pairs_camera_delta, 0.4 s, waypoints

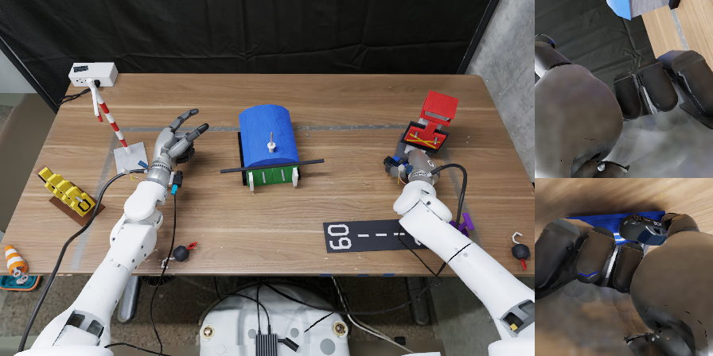R 374 -34 1029, -15 25 95, -86 44 -25, 27, tips -80 -145 223, -78 -181 224, -38 -138 130, -17 -140 127, 0 -150 119. L -171 -143 934, 90 -40 16, -35 -47 81, 95, tips -69 119 218, -73 232 216, -22 148 125, -2 150 121, 15 159 110. Camera 869, 0 -53 -85

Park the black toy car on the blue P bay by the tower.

R: position x=+1 y=+2 z=+2 rotation rx=-0.7 ry=+0.1 rz=+0.1 grip=-27
